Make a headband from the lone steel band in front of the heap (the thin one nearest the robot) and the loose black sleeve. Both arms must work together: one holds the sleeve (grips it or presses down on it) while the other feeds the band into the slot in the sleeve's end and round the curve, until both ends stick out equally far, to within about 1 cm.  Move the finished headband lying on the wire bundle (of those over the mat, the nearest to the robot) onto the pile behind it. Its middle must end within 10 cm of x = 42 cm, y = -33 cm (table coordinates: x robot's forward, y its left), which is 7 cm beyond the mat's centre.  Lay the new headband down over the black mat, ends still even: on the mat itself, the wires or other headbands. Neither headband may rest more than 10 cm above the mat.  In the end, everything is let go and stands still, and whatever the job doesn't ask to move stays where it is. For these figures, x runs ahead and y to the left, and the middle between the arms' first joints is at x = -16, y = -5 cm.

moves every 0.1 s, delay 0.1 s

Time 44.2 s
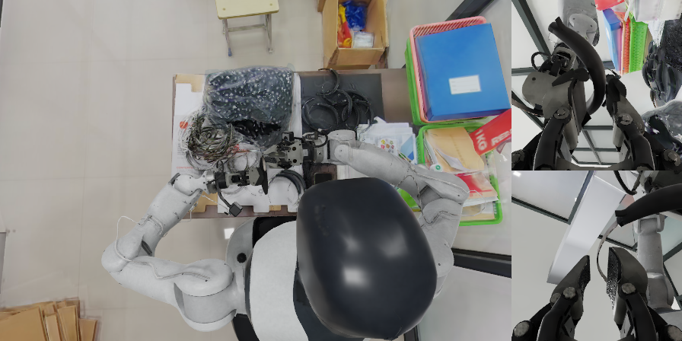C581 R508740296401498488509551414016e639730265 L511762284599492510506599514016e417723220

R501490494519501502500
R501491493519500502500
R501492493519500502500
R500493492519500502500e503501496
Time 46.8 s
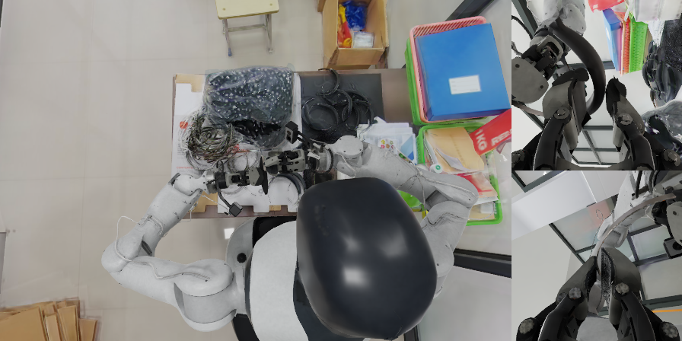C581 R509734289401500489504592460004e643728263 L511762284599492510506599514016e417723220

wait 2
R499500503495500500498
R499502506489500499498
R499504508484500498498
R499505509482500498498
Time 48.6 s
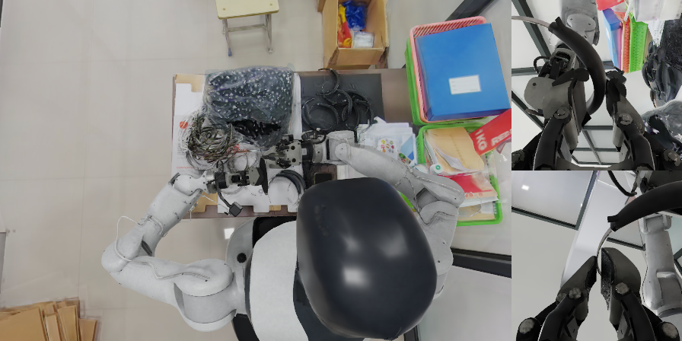C581 R508742297401499489510536407004e638734263 L511762284599492510506599514016e417723220

R499505502491500499498
R500504501494500499498
R500502500
hold
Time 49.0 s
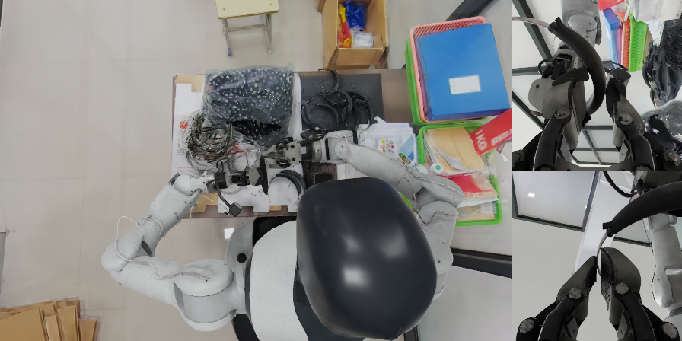C581 R507743297401499489511528405004e637734263 L511762284599492510506599514016e417723220

hold
hold
L500500500500500500526
L500500500500500500526
L500500500500500500520
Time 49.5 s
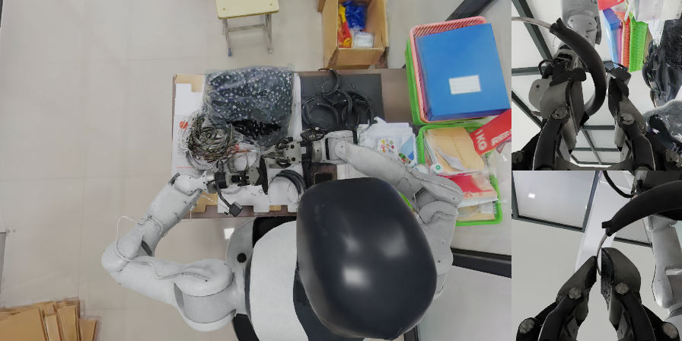C581 R507743297401500489511528405004e637734263 L511762284599492510506599514029e417723220

hold
hold
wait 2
R512501502500500497498 L488500498
R525501504501499494498 L477499497
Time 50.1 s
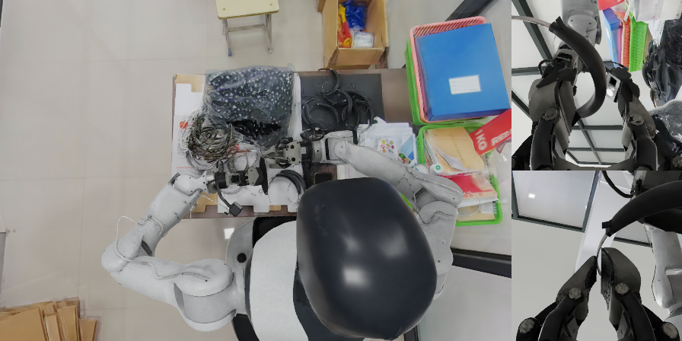C581 R508744297401500488511527404004e638734263 L510762284599492509507599514041e417723219

R530504513503499488498 L470500498
R529507518504499484498 L470499498
R528508521504498483498 L470499498
R526508522504498483498 L470500499e497497489
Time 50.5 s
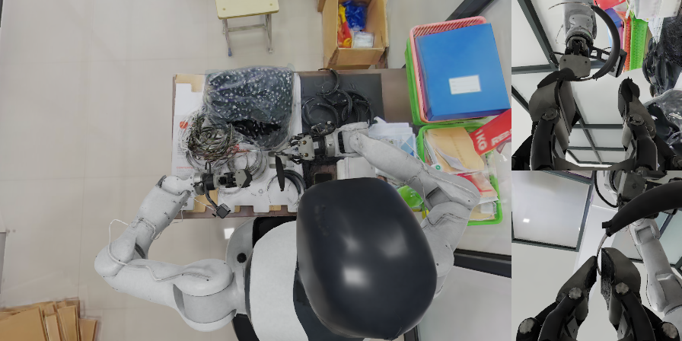C581 R520748301403519486519527406004e644727263 L499761282599492509507599514041e414719217

R525510524505499483498 L482501500e500502490
R525510524504498483498 L493501501
R525511523504498483498e501474515
R524511524505498483498e500472516
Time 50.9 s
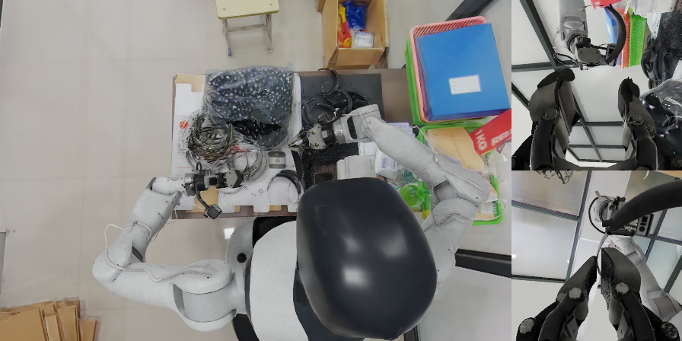C581 R530753309412544484529525408004e646719267 L493761282599492510507599514041e414719215

R526514523505498482498
R525515523505499482498
R523516521504498483498 Le502505495
R524518522505497483498e491456520 Le503506495
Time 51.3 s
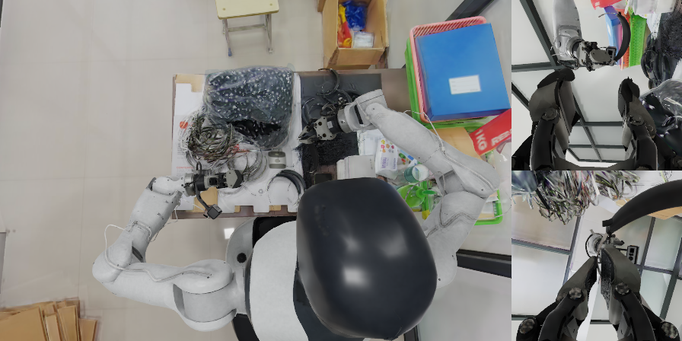C581 R541760316426566484538521410004e645709272 L493761282599492509506599514041e414719214

R516510515504499489498
R515511515504499489498
R519518516504498486498
R514512514503498489498
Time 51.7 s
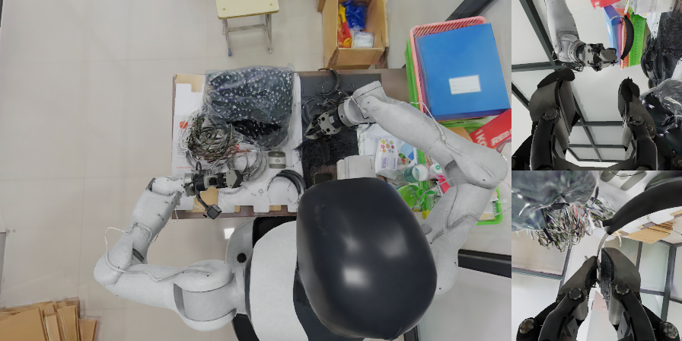C581 R548767322440579486544517412003e642698278 L493761282599492510506599514041e414720213

R515513514504498489498e488481510
R520519517505498486498
R515514513504499489498
R514514513503499489498e484486509 Le503505496
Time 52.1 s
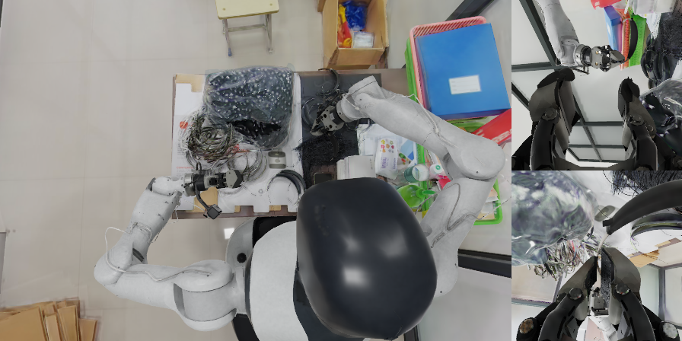C581 R556774328455589489549513414003e636691282 L493761282599492510506599514041e415721213

R519519516504498486498e479484512 Le503506495
R515513514504498489498
R514515514504498489498
R518522516504498486498
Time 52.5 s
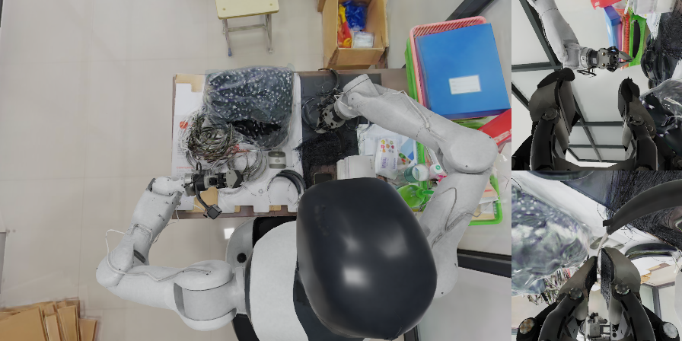C581 R562781332471595492552509415003e630688285 L493761282599492510506599514041e415722212

R513518511503499489498e478490509
R507522505502499491498e476491509
R507525507503498491498
R506527505503498492498
